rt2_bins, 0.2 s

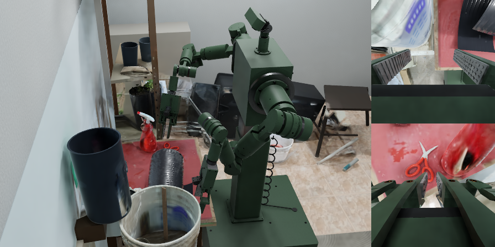R 425 -127 53, 20 44 -87, 91 -41 0, 20. L 328 438 113, 21 3 -98, -3 -100 -3, 85. Camera 496 1559 1279, -9 -82 -56, -99 10 0

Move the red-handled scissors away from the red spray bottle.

0 132 135 120 126 124 131 197 128 128 128 128 128 128 0
